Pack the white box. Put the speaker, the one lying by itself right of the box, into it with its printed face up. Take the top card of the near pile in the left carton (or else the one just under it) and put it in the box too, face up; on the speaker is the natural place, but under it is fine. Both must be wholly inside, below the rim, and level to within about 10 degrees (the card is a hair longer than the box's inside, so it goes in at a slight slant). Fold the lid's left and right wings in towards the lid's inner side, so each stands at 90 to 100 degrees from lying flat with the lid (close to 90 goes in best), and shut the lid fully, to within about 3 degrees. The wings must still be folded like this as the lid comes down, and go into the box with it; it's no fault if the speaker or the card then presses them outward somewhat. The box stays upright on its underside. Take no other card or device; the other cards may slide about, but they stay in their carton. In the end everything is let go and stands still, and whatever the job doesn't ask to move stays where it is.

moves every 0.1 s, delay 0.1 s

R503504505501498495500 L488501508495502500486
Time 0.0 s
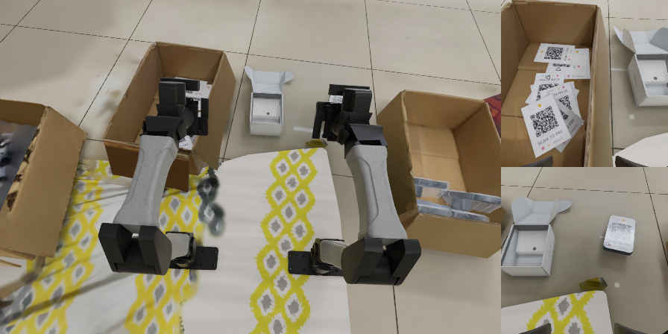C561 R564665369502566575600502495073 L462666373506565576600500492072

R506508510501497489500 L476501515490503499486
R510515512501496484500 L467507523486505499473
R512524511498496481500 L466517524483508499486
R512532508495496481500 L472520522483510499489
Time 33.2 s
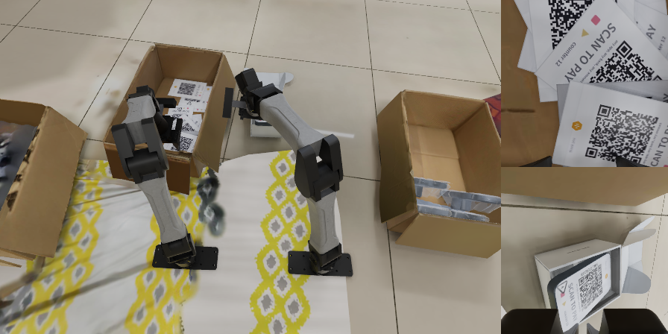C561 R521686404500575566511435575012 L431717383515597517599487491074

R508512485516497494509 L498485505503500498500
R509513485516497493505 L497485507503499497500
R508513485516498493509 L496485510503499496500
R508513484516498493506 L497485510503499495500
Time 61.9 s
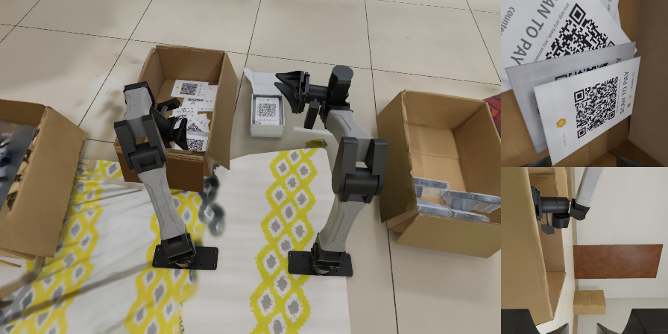C561 R525651409401500517500400502032 L442712377552585492584447486075

L483502501501501505500
L485502499500501505500
L489502498500501505500
L494502498499501504500
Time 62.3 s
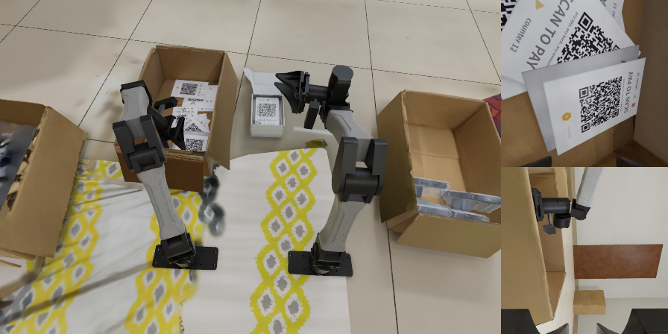C561 R525651409401500517500400502032 L439712378550587494585450484075

L497501498
hold
hold
hold
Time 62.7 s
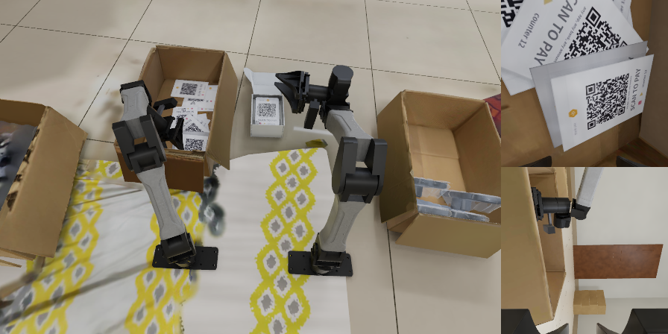C561 R525651409401500517500400502032 L438712377548588493586452484075

hold
hold
R492509491497501498500 L500494500
R483517482494502496500 L498489500
R485507483501502496500 L498489501
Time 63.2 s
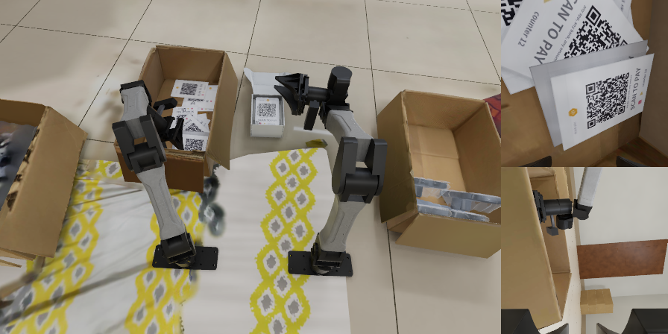C561 R523661407402504518499402519032 L438710377548587492586451484075

R480493479508502495491 L496493504502500503500
R480491476508503494491 L494497502501500505500
R479497473504503493500 L493497502501500507500
R477504474502503493496 L492498504501500509500
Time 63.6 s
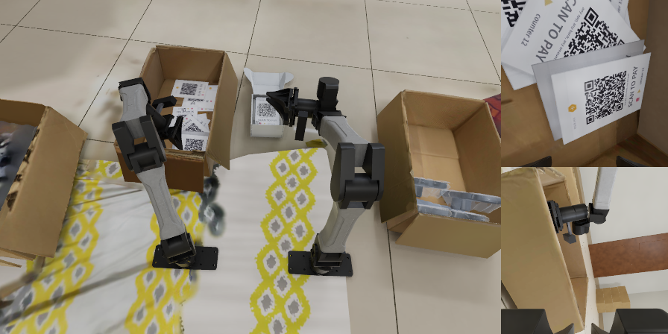C561 R516665401402509518494402521023 L437710377545589491587454483075

R477507475501504493494 L493498504501500510500
R479508476500504493500 L493498505502499510500
R479508476499505493496 L495497505502500511500
R480509476498505493495 L497497503501500511500
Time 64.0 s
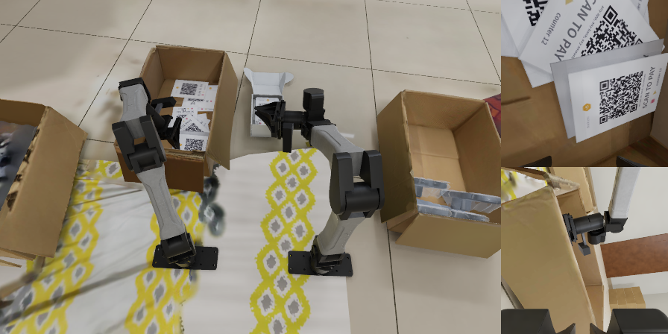C561 R508672392403518518488404527014 L433712378537593492591462483075

R481509477498505493500 L499496502500500511500
R480510478497505493500 L499495500500500511500
R480511477496506493500 L498495500501500511500
R481510478496506494500 L498494500501500511500
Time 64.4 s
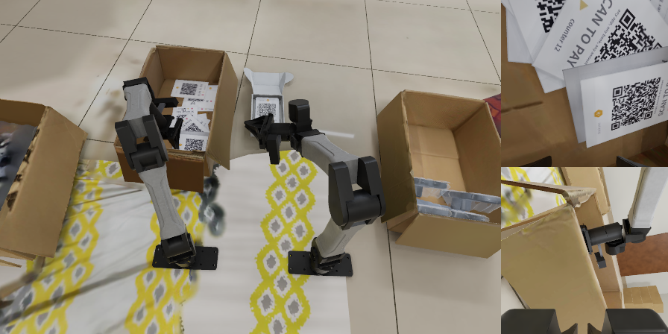C561 R500680383405527518480408534011 L432714379528596491594471482075

R481510479496506494494 L497491501502500511500
R481511480495506495494 L497489502503500512500
R483508483496506496500 L498489501503500511500
R484507485498505497505 L500487500503500508500
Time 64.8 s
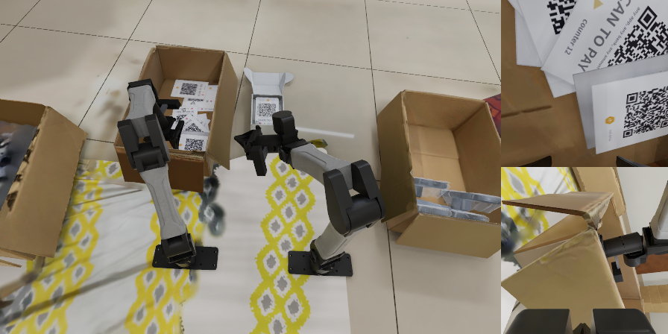C561 R491688375408535517475412541000 L430716380518598491596480481075

R484505488500505499505 L502486499502500505500
R484503491501504500505 L503486500503500503500
R484503492500504500505 L504486501503500502500
R487502497500504500505 L505486501503500502500
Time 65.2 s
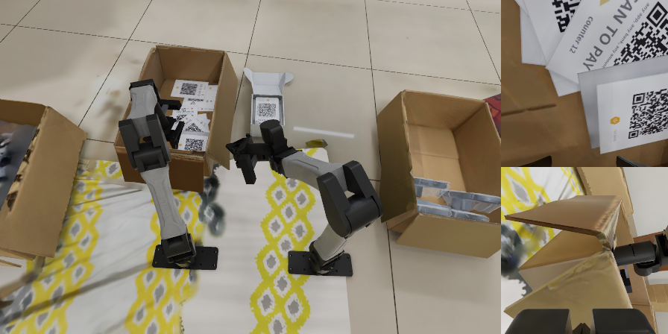C561 R485690371408535519475412541000 L429716380515598491597483481075

R487502499499503499505 L505488501503500501500
R488504501499503499505 L504492500
R487502502499502499505 L502498499
R485497504500502500505 L500502499
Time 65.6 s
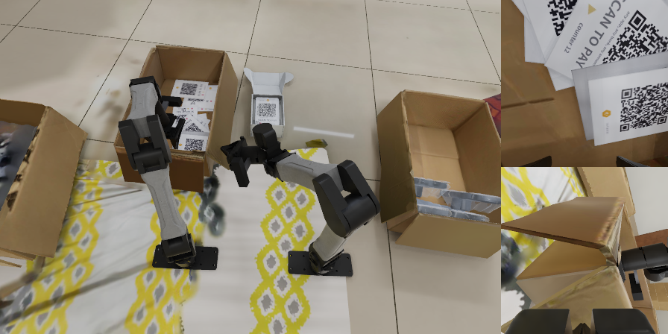C561 R481692370409537519474413543000 L430712380514599494597485480075

R484493505501502501505 L500502499
R482491506502501502505
R482492506502501501505
R483492506502501501505
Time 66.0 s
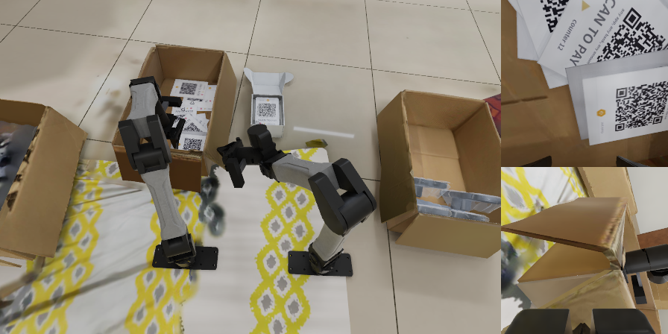C561 R478692370409537520474413543000 L430712380514599494597485480075

R484493505501501501505
R484494504501501501505
R484494504501501501505
R486494504501501501505
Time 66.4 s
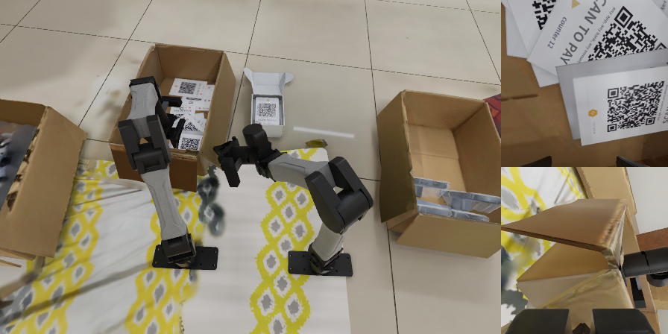C561 R475692370409537520475413543000 L430712380514599494597485480075

R489495504501500501505
R492495504501500501505
R493495503501500501505
R493495503501500501505
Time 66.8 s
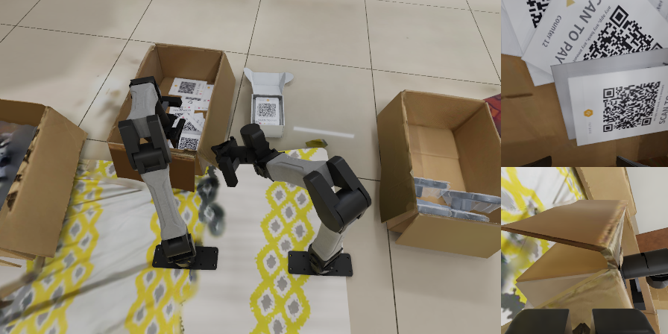C561 R474692371409537521475413543000 L430712380514599494597485480075

R493495503501500501505
R494495503501500501505
R496496503501501501505
R498497502501501500505
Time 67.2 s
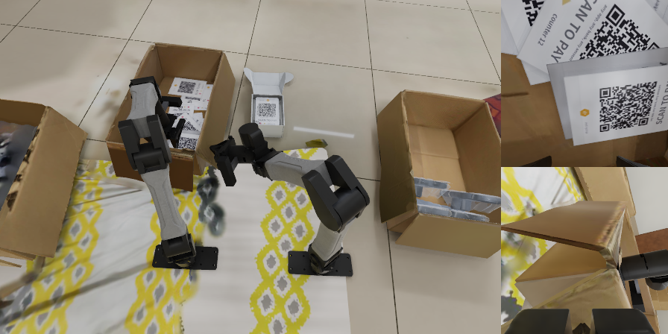C561 R473691371409536520475413543000 L430712380514599494597485480075

R499497502501501500505
R500497502501500500505
R500497502501500500505
R500497501501500500505
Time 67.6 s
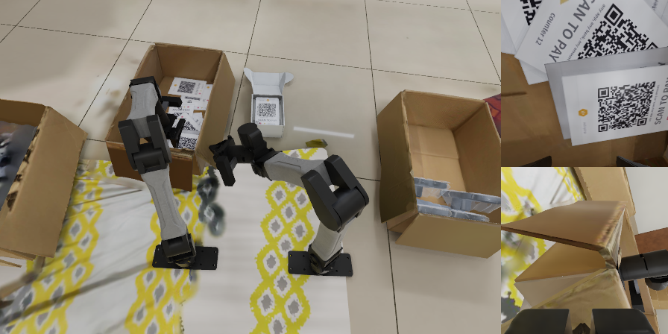C561 R472691371409536521475413543000 L430712380514599494597485480075

R501498501501500500505
R501499500500500500505
R501500499500500500505
R501500499500499500505
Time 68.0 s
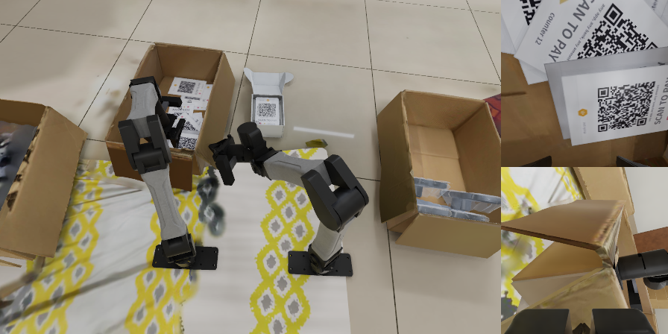C561 R472691372409536521475413542000 L430712380514599494597485480075

R501500499500499500505
R501500499500499500505
R501500499500499500505
R501500499500499500505 L503504500500499500500
R500500498500499500505 L506507500
R500499498500499501505 L507507498499498501500
R500499499500499501505 L509505499
R500500499500500500505 L509502500
